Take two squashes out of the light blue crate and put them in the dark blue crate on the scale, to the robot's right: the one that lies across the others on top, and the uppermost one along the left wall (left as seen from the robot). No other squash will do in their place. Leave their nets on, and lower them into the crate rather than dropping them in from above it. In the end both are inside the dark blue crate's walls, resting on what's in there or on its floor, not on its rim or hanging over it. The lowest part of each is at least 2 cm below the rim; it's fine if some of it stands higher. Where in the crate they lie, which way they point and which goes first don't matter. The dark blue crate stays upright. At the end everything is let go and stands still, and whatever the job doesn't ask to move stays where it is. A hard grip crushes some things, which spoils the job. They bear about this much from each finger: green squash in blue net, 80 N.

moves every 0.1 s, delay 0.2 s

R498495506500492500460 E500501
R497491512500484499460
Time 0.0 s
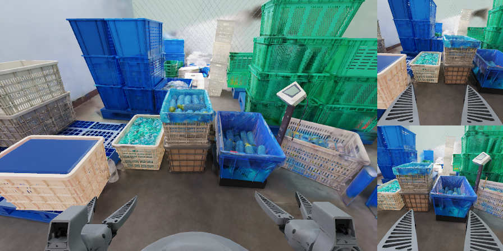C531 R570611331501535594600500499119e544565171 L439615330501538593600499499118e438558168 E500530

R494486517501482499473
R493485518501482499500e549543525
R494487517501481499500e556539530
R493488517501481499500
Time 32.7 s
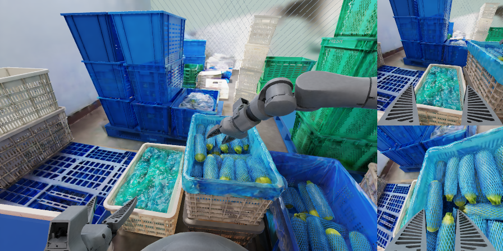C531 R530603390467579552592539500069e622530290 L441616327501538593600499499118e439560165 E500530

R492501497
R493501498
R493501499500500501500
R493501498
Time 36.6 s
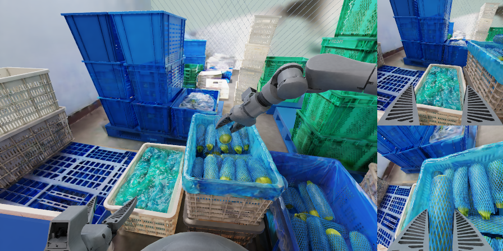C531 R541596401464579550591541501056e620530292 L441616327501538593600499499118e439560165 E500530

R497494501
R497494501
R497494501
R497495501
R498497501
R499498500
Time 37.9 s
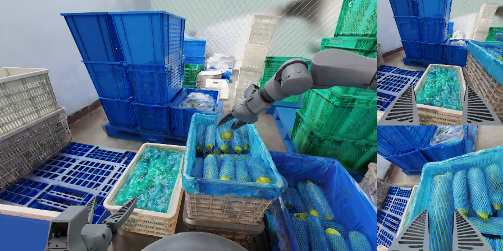C531 R542593401463578550591542501056e621529291 L441616327501538593600499499118e439560165 E500530

R529501499501500493490
R529503498500499494490
R536504496499499492490
R542503497500500491490
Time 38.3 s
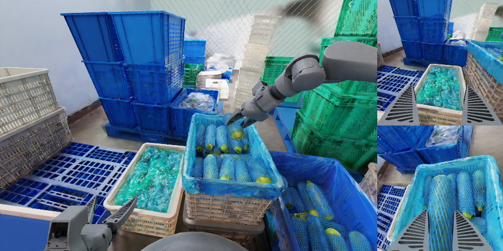C531 R553591400469581550594534503056e622528289 L441616327501538593600499499118e439560165 E500530

R529502498500500493490
R529503497499500493490e502503498
R536503497500499492490e502504497
R542506496499500491490
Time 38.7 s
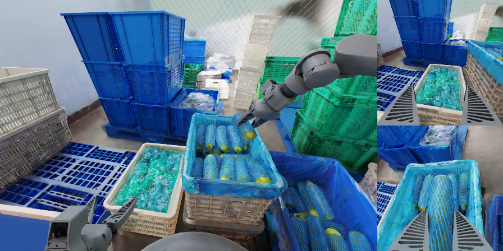C531 R564591399476583550597526504056e624527287 L441616327501538593600499499118e439560165 E500530

R528506496499500494490
R528501498500500493490
R536500497500499492490
R542500498500499491490
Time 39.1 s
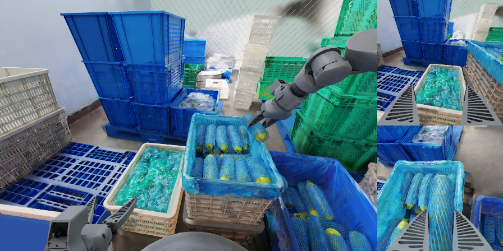C531 R576592398484585549599517504056e624528286 L441616327501538593600499499118e439560165 E500530

R528500498500500494490
R527500498500500494490
R536500497500500491490
R541499497500500490490
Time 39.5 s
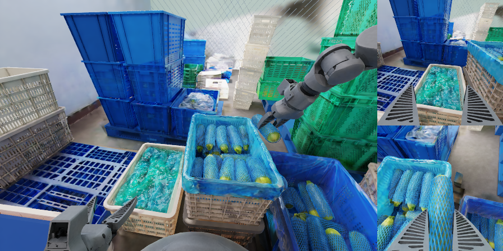C531 R588591397491587549600507505056e625527284 L441616327501538593600499499118e439560165 E500530

R528499498500500494490
R527503498500499494490
R535507497500499491490
R540509495500500490490
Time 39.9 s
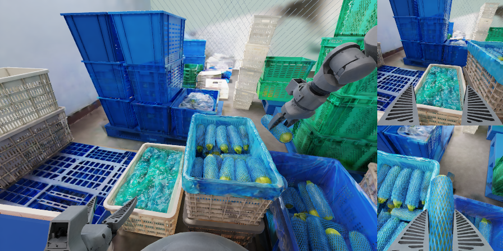C531 R600591396499587549600498506056e626527283 L441616327501538593600499499118e439560165 E500530

R526508495500500493490
R523514494499500494490
R530520494499501493490
R535524493499502493490
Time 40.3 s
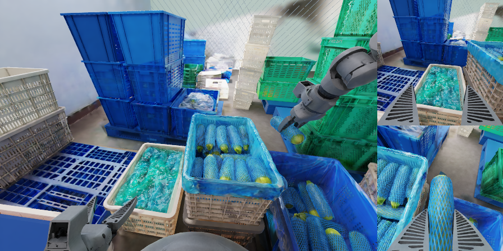C531 R612593395508586550599487507055e627528281 L441616327501538593600499499118e439560165 E500530

R523519494499501496490
R519523494499502497490
R523530494500503497490
R527536491499504497490
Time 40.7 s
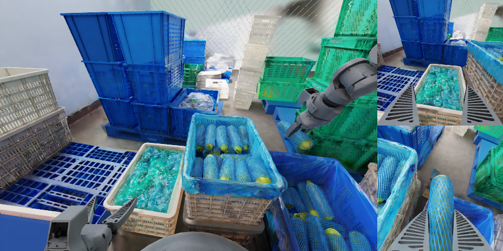C531 R621599393514585550598481505055e628531278 L441616327501538593600499499118e439560165 E500530

R518525492499503498490
R514526494499503498490
R517533494499503497490
R520540492499504497490
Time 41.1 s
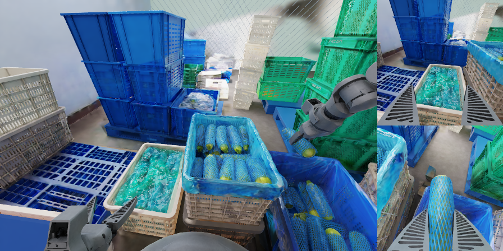C531 R628608392517585550598480501055e630535274 L441616327501538593600499499118e439560165 E500530

R513528493499502498490
R514527493499502497490
R516533493500503497490
R518540491499503497490
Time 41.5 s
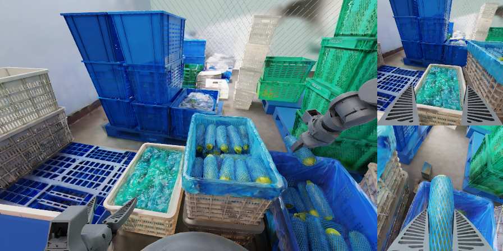C531 R632619390521585549597478497055e630538272 L441616327501538593600499499118e439560165 E500530

R514528493499502497490
R514527493499503497490
R516533493499503497490
R519539491499503497490
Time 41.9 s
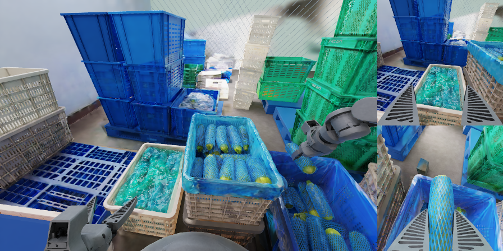C531 R637630389524584549597476493055e630541271 L441616327501538593600499499118e439560165 E500530

R513527493499502498490
R513527493499502498490
R516533493499503497490
R518540490499503497490
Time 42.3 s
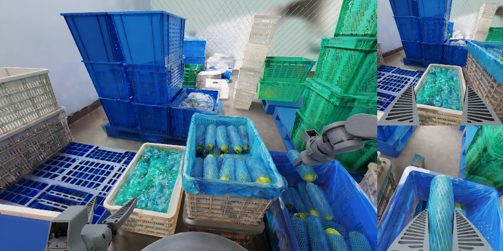C531 R641641388527583548596475490055e630544271 L441616327501538593600499499118e439560165 E500530

R513527493499502497490
R512527492499502497490
R514533493499502497490
R517540490499502497490
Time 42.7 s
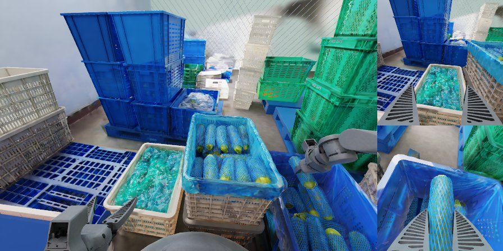C531 R646652386531583547595473486055e629547271 L441616327501538593600499499118e439560165 E500530

R512527493
R511528492499502497490
R513534493499503497490
R513541490498503497490
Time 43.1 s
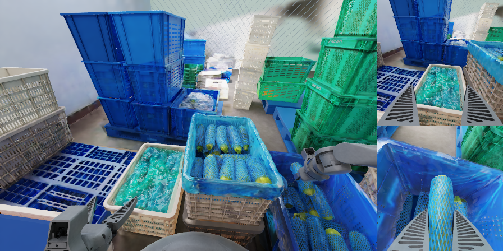C531 R650663385534582547594471483055e628551273 L441616327501538593600499499118e439560165 E500530

R508529491
R507530492
R509536494
R510541491
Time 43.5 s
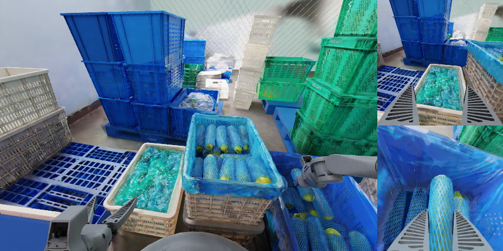C531 R653674384537581545593469480055e625556276 L441616327501538593600499499118e439560165 E500530

R506529492
R505526492
R505526494
R505526493
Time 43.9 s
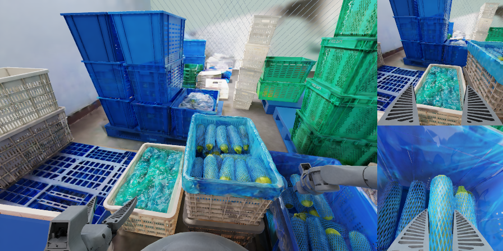C531 R656685384537581545593469480055e621562279 L441616327501538593600499499118e439560165 E500530

R504522494e490518500
R504518494e491516499
R505518490
R504514493
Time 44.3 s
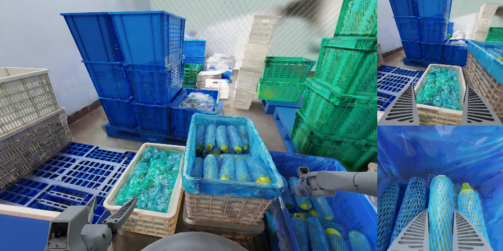C531 R657692385537581545593469479055e618568281 L441616327501538593600499499118e439560165 E500530

R503509497
R503507497
R503507497
R502507498
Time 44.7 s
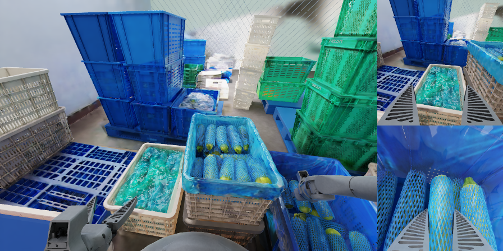C531 R657697383537581544593469480055e615571281 L441616327501538593600499499118e439560165 E500530

R501508497
R500507497
R500505497499500500514
R499504496499500500512
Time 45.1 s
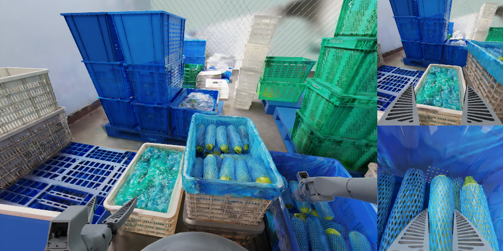C531 R658698383538581545593468479055e614573282 L441616327501538593600499499118e439560165 E500530

R499504496499500500509
R497505495
R497505495
R498505495
